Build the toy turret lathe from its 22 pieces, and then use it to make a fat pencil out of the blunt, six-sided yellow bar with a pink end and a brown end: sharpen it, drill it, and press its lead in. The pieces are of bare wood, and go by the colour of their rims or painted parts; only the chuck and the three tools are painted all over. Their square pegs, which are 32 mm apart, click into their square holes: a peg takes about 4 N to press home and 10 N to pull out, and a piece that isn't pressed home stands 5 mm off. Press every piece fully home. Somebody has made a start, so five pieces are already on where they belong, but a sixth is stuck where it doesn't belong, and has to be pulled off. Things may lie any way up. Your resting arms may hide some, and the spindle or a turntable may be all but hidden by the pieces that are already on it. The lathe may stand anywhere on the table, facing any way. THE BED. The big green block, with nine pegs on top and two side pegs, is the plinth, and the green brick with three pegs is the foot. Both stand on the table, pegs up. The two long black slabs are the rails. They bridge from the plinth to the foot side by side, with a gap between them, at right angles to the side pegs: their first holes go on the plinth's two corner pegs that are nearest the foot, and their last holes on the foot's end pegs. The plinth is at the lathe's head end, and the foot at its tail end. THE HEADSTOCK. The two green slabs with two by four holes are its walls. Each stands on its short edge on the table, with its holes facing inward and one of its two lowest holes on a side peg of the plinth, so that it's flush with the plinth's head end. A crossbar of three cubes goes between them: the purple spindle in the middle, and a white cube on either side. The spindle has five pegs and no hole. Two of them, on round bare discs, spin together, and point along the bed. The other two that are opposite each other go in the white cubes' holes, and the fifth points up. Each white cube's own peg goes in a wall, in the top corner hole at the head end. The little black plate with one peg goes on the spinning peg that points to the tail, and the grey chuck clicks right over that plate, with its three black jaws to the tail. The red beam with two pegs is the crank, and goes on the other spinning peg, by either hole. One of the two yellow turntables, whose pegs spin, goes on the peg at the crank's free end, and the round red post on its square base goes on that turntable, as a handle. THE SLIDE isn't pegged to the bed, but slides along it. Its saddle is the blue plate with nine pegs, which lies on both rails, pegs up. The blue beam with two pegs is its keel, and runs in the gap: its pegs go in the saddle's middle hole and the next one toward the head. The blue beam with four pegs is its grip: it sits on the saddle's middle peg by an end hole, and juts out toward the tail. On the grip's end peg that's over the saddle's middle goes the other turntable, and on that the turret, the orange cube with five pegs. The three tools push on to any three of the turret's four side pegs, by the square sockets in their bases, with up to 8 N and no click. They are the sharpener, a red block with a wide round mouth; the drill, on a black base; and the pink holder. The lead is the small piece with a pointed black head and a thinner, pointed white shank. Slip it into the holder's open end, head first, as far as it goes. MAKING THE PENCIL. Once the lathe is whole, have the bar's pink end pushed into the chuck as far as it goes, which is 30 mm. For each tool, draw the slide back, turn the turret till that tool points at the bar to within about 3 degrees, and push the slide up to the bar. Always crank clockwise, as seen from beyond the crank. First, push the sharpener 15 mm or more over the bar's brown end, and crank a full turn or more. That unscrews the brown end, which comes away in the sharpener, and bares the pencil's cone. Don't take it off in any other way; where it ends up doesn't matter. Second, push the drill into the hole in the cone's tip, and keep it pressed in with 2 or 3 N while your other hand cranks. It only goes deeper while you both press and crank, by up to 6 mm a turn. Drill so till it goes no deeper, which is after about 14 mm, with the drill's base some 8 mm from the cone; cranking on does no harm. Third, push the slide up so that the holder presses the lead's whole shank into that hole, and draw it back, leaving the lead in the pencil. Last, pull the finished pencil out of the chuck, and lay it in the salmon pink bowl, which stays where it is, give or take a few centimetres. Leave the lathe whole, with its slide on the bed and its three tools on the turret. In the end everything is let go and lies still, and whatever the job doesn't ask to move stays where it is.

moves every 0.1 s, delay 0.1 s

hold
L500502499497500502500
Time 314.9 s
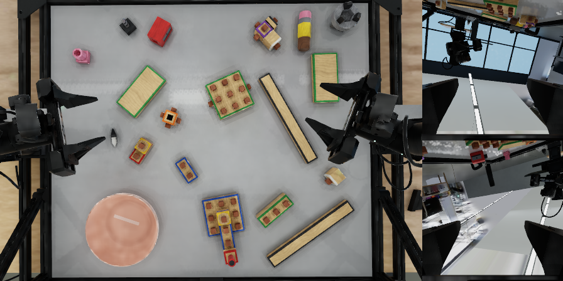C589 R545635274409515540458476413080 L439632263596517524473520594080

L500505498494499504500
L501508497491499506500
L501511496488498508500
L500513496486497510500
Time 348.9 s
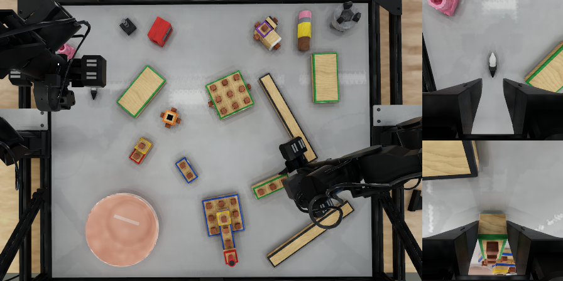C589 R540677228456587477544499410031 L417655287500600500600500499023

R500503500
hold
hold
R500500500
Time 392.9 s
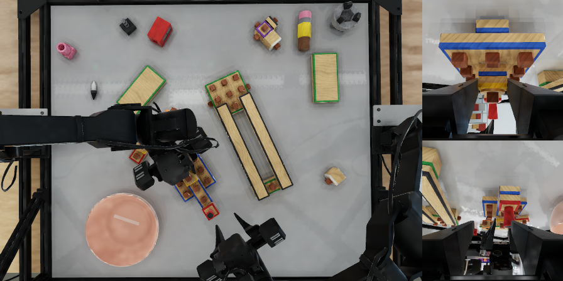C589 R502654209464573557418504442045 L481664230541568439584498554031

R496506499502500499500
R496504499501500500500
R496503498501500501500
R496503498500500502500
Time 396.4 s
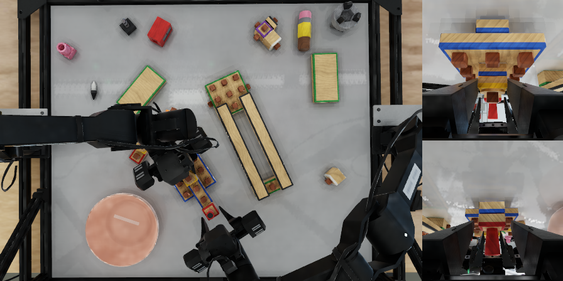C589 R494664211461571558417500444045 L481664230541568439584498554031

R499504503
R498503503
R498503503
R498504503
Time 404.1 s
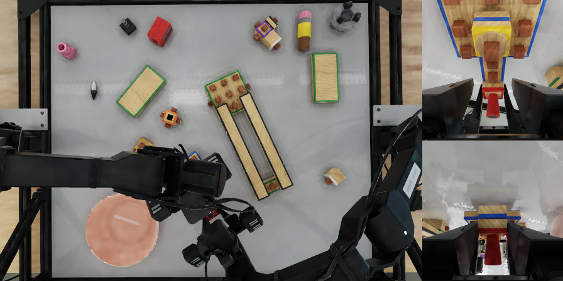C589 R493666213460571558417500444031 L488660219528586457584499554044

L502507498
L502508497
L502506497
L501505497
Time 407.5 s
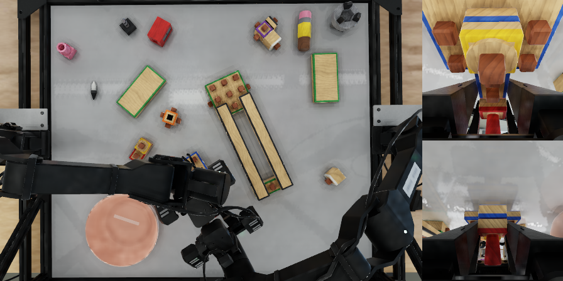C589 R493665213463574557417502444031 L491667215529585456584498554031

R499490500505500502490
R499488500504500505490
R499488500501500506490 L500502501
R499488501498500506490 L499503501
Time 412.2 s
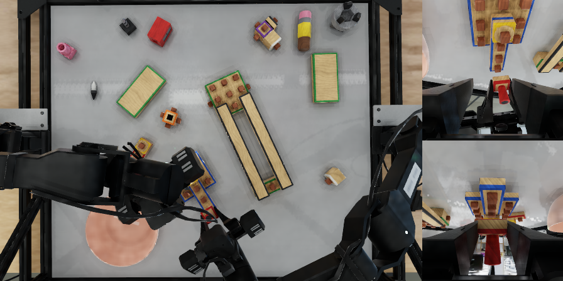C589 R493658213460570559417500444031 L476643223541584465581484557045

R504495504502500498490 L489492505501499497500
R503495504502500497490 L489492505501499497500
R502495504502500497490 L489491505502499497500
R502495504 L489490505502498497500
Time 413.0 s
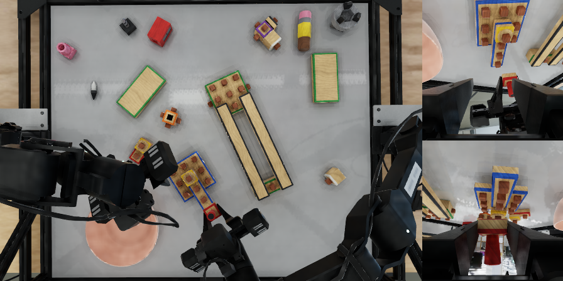C589 R495653216464570562418508443031 L467636227549582469577476558045

R498490508498498499490 L487494505502499497500
R497489508 L487494505502499497500
R497489508499498500490 L487494505501498497500
R497489508499497500490 L487494505501498497500
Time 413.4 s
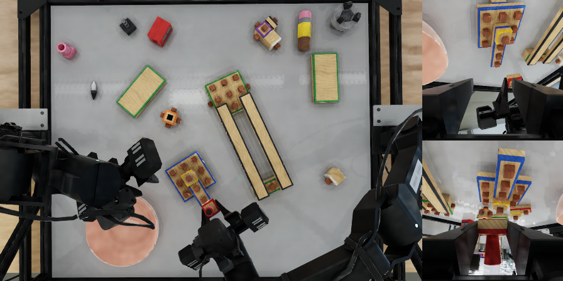C589 R494649220464572559419507442031 L462633229553580473575470559045

R498489508 L487494506501498497500
R498489508499498499490 L488495506502499497500
R497490508499498499490 L488496506502499497500
R495490508498497500490 L487498506502498497500
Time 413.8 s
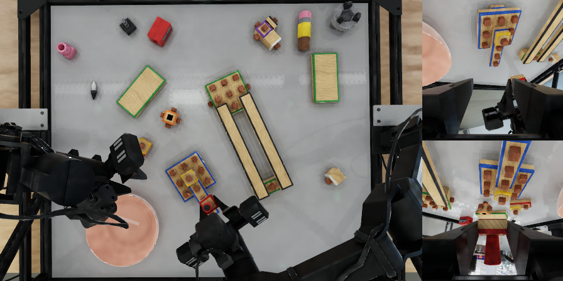C589 R492645223462573557421507439031 L457631231557578475572466560045

R495491509499497500490 L486497506501498496500
R495491509499497501490 L486498506501498496500
R495491509499497501490 L487497507501498497500
R495490509499497500490 L487497507501498497500
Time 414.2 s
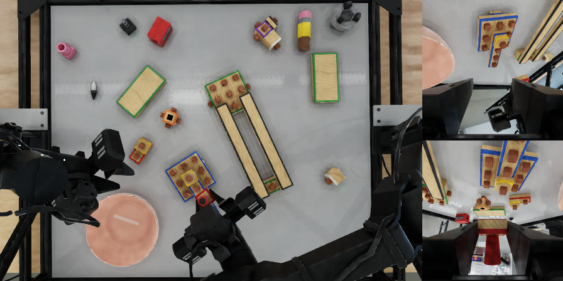C589 R490642226459574553424505435031 L452630233562576478569461561045

R495490509499497500490 L486498506502498497500
R495491509499497500490 L487499506502498497500
R492495509499497501490 L488500506501498496500
R489500508499497501490 L488501507501498496500
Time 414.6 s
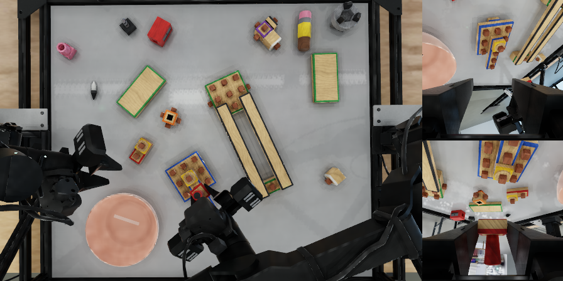C589 R487638229457575550427504432031 L446629235566573481566457562045

R488503507500497501490 L487502507502498496500
R488502507500497501490 L488502507502498496500
R487502508500497501490 L488502507501498496500
R487502507500497501490 L488502507501498496500
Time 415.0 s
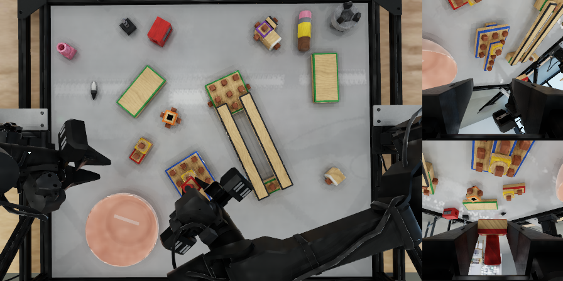C589 R482639232454575548430502429031 L441629238570569485561452563045

R487502507500497501490 L487502507501498496500
R491502506 L490502505501498498500
R491504505500498500490 L495501502
R489506505500498501490
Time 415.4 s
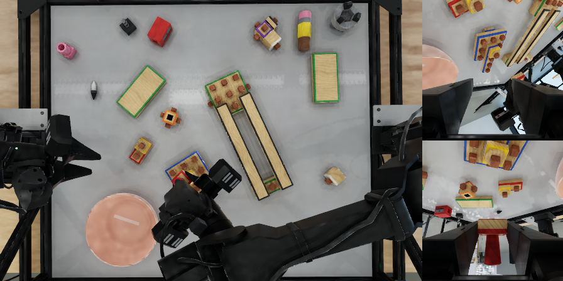C589 R478640235452574546432501427031 L438630240573567487558449563045

R487507505500498501490
R488507506501498501490 L500501501
R488507506501498501490
R488507506500498501490
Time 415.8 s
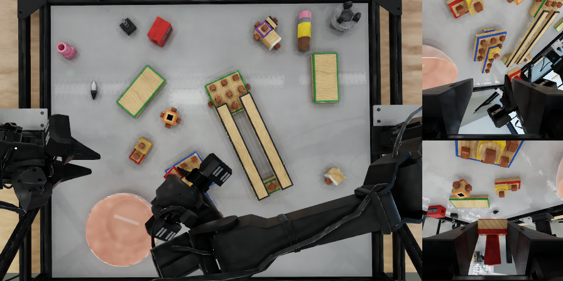C589 R472643237449573545434500425031 L438630240573567488558449564045

R488506506500498501490
R490505504
R490506504501498501490
R490508504
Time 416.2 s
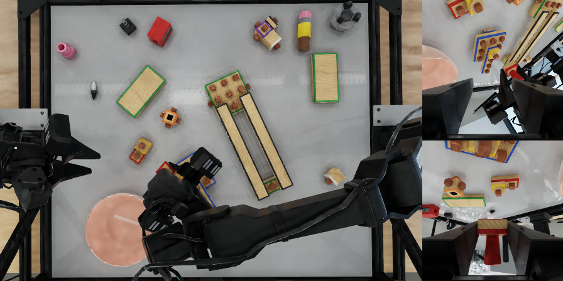C589 R468646238447573543436499423031 L438630240573567488558449564045

R489509506501498501490
R489508506
R489508506501498501490
R489508506
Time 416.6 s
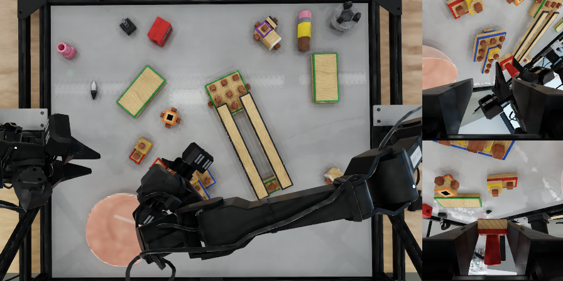C589 R464649241445572543438499422031 L438630240573567488558449564045

R489509506501498501490 L501500500
R491506504
R491506505501499501490
R491507506501499501490
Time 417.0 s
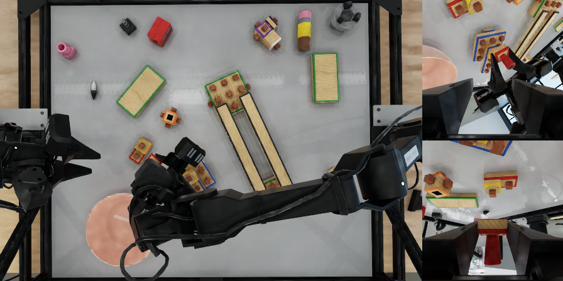C589 R460652243443571542439499421031 L438630240573567487558449564045

R490508507502498501490
R490509508502498501490
R490509508501498501490
R490508507501498501490
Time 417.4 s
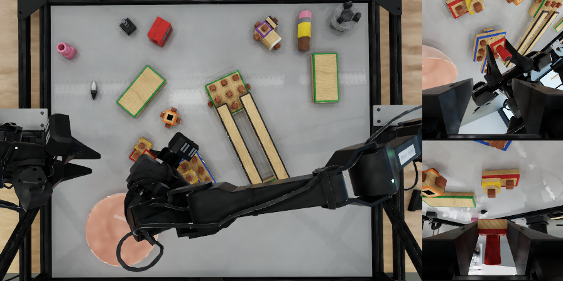C589 R456655246441569542442499419031 L438630240573567487558449564045

R491507506
R492506506501499501490 L500500500
R494507504
R495507503501499501490
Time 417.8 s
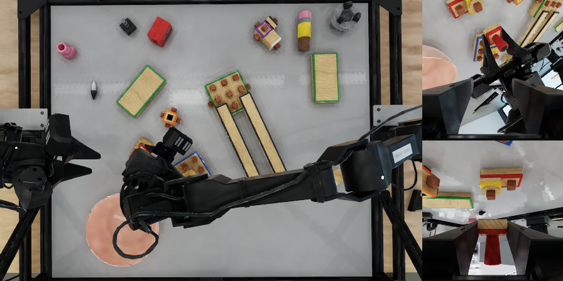C589 R452659248439568541443499418031 L438630240573567487558449564045

R496508504
R496507503501499501490
R497506503
R497505502
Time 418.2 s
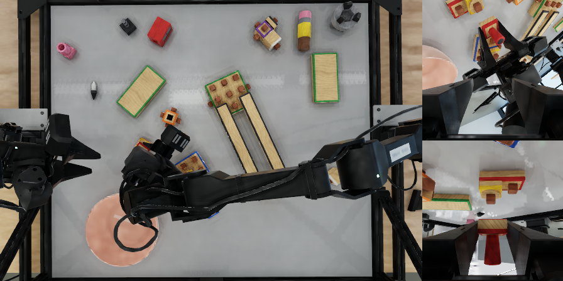C589 R451661249438567541444499417031 L438630240573567487558449564045

R498504503
R498505502
R498504502501500501490 L500501500
R498504502
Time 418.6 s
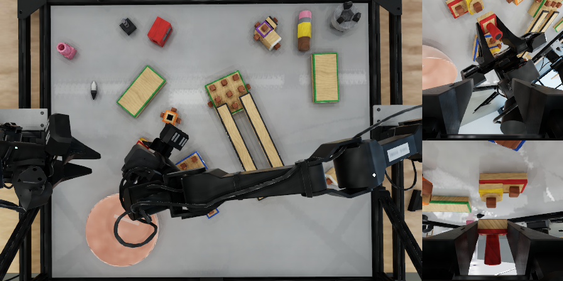C589 R450663250438566541444499417031 L438630240573567487558449564045

R498504502
R497503502
R497504501501499500490
R498503502
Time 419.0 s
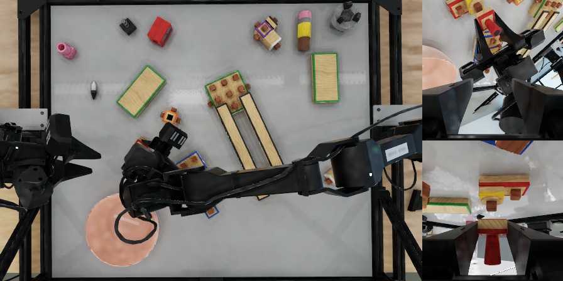C589 R449664251437566542445500417031 L438630240573567487558449564045

R498504502
R498504502
R498504503
R498503502
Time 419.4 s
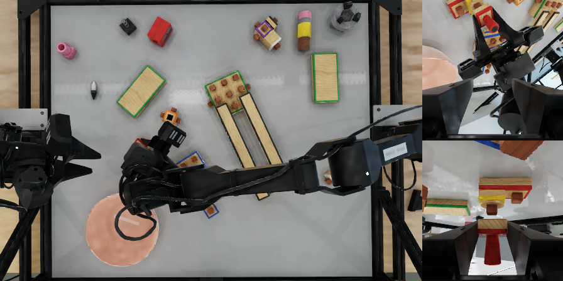C589 R449666251437565542445500416031 L438630240573567487558449564045

R499502501
hold
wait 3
R499502500500497501490
R498503500500495502490
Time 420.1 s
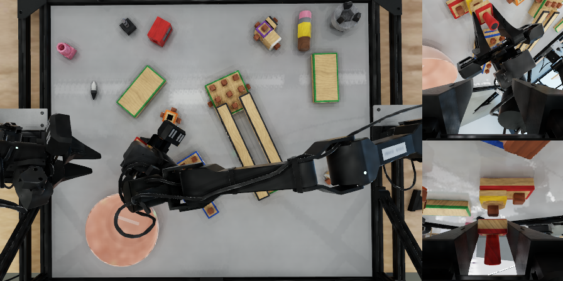C589 R448666252436565541446500416031 L438630240573567487558449564045

R498502500500496501490
R499500500
R500501499
R500503499
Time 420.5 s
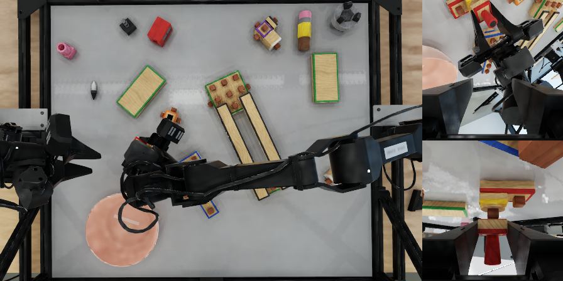C589 R448667252434565539449499414031 L438630240573567487558449564045

R500502499
R500503499
R500503500
R500503500
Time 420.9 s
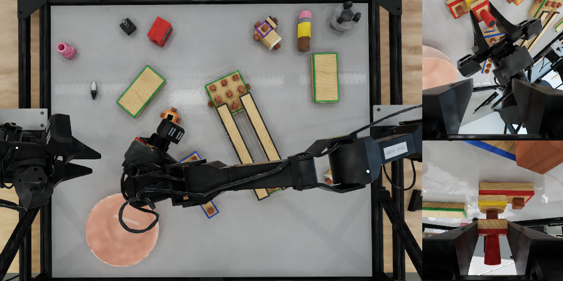C589 R448668252434564538449499414031 L438630240573567487558449564045

R501502500
R501502500
R501503500
R501502500
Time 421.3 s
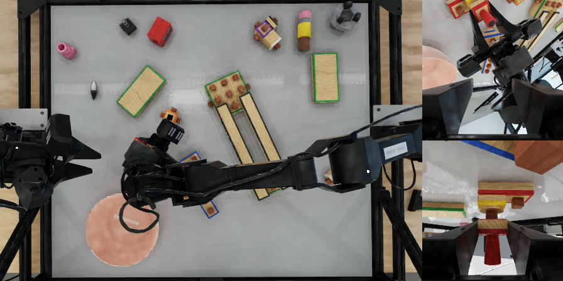C589 R448668252434564539449499414031 L438630240573567487558449564045

R501502500
R501502500
R501502500
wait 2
R502500500
R502500501
R500499502
R500500501500502500490
R501499499500504500490
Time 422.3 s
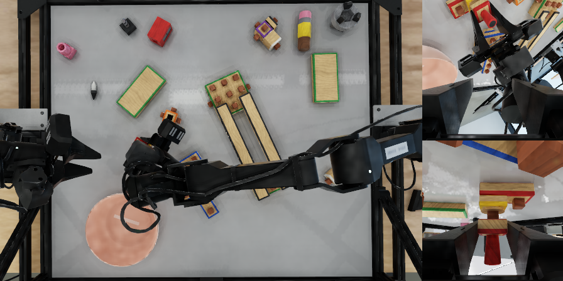C589 R448668252434564539449499414031 L438630240573567487558449564045

R501500499500501500490
R500499499500497500490
R499500499500496500490
R497496499500496501490
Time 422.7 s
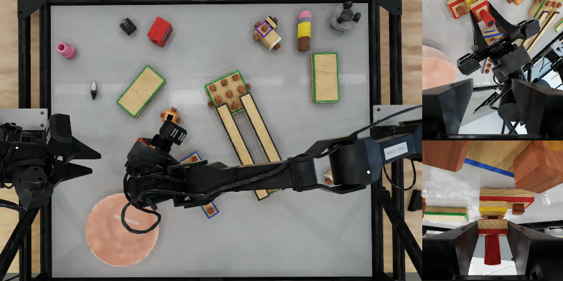C589 R449669252435565538450500414031 L438630240573567487558449564045

R497497500500499501490
R497497500499502501490
R498496501500504501490
R499496503500505501490
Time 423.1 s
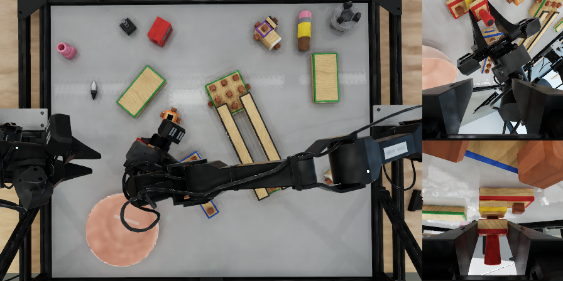C589 R448669252435565539448500415031 L438630240573567487558449564045

R499496502500501501490
R500497501500498501490
R500497499
R499496499
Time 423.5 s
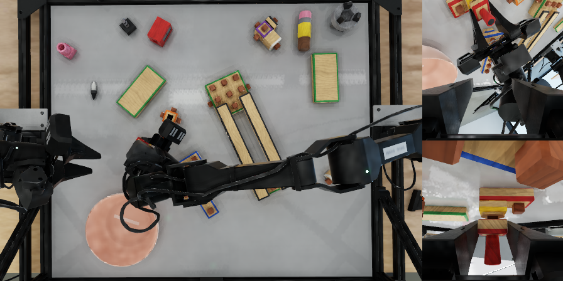C589 R448669252435565539449500414031 L438630240573567487558449564045

R499497499
R499496500
R499496500
R499497500
R499497500
R499497500
R499497500
hold
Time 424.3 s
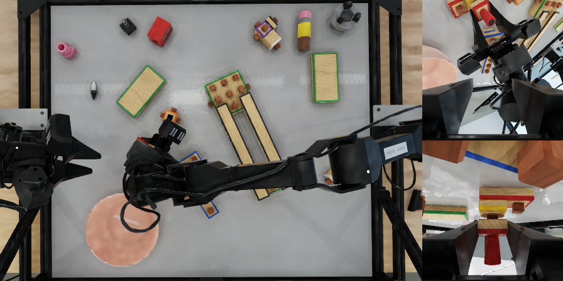C589 R448669252435565539449499414031 L438630240573567487558449564045

hold
hold
hold
R501503500
R500503500
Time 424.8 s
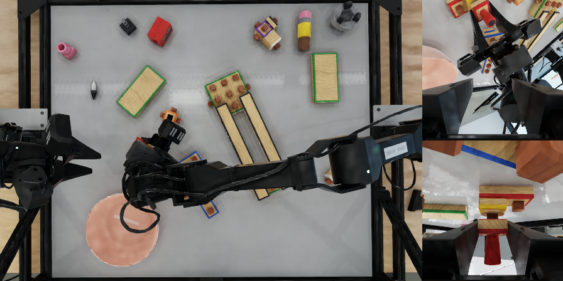C589 R448669252434565539449499414031 L438630240573567487558449564045

R501505500
R501505500
R501505500
R500506500500499499490
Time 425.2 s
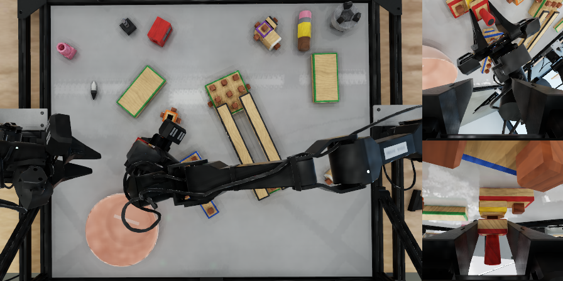C589 R448669252434564539449499414031 L438630240573567487558449564045

R501507500
R502507499500499498490
R502506500
R502506499
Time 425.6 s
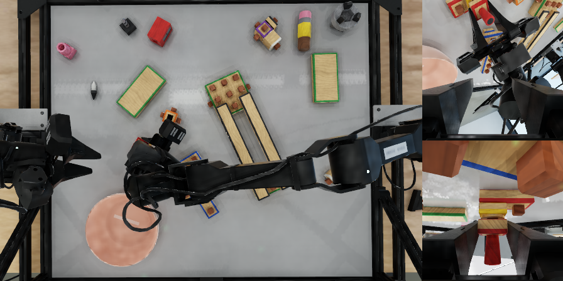C589 R448670252434564538449499414031 L438630240573567487558449564045

R503509500500500498490
R503509499
R503509499500500497490
R502509499
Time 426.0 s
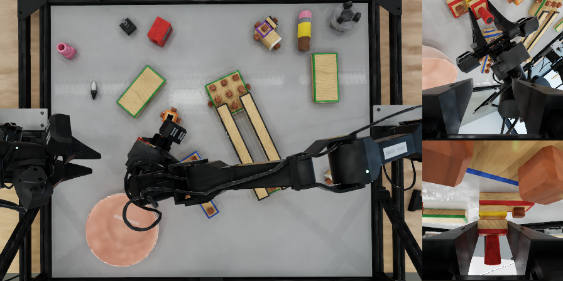C589 R448670252434565538449499414031 L438630240573567487558449564045

R502507500
R502506499
R503508499
R502507500
R502507500
R502507500
R503507500
R502506500
R502508500
R502507500
R503507500501500499490
R503509500503500499490
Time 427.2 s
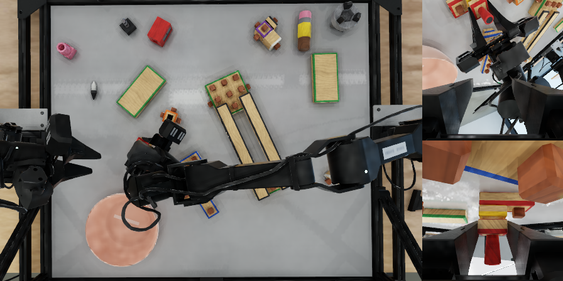C589 R448670252434565539449499414031 L438630240573567487558449564045

R502509499501499497490
R502510500499499495490
R502509500497499496490
R503510500496500498490
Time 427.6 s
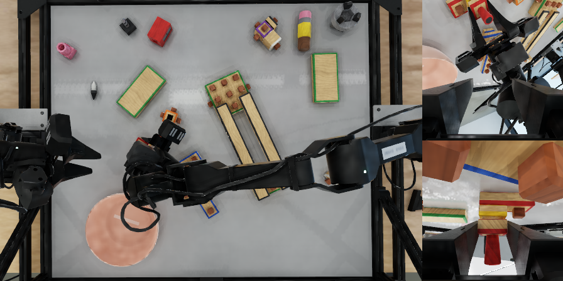C589 R448671252435566538449500414031 L438630240573567487558449564045

R503510500498500500490
R503511500501500500490
R503511499
R503510500
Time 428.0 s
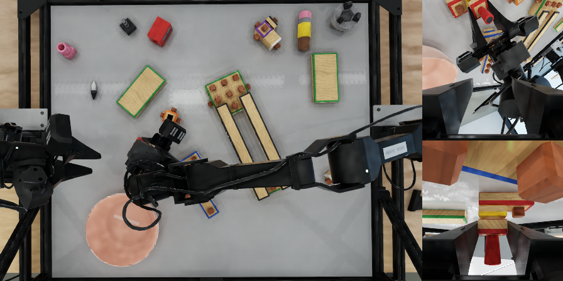C589 R448670252434564538449498414031 L438630240573567487558449564045

R503510500
R503511500
R503510500
R503510500
R503510500
R503510500
R500500501501500500515
R497489502501501503515
R506488497500501502513
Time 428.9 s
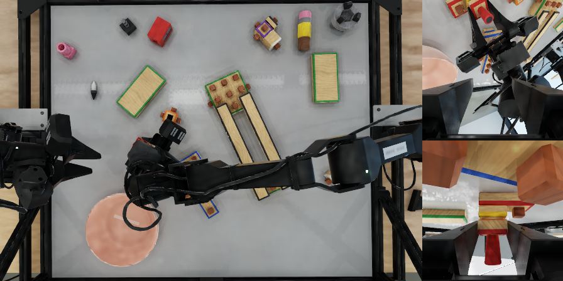C589 R448671252434565538449498414043 L438630240573567487558449564045

R514484491
R520480481497503498500
R523477474495506496500
R525472471495509495500
